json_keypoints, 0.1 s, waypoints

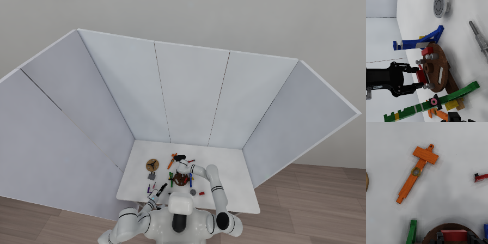R 390 7 87, 20 8 -98, 9 -99 -6, 44. L 289 132 83, 80 -45 -39, -26 32 -91, 0. Camera -51 -41 1334, 63 2 -77, 2 -100 -2
{"right": {"points": [365.8, -2.5, 204.1, 387.3, 38.8, 89.0, 393.0, -24.6, 85.0]}, "left": {"points": [192.3, 185.7, 129.6, 286.0, 134.9, 73.4, 291.3, 128.5, 91.6]}}

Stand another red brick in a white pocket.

{"right": {"points": [363.8, -1.8, 196.6, 387.3, 17.9, 80.2, 389.0, -2.0, 78.9]}, "left": {"points": [192.5, 185.9, 129.6, 286.0, 135.3, 73.1, 291.4, 128.9, 91.3]}}
